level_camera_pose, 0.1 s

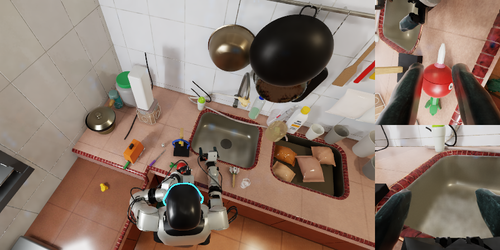R 139 1100 529, -10 12 99, 99 9 9, 73. L 4 1056 371, 45 65 61, 2 68 -73, 31. Camera 1131, 1 84 54, 100 -2 0
R535775382490512599599509509073 L501764343545565561502568427031

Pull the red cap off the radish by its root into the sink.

L502765343542567561497568427030
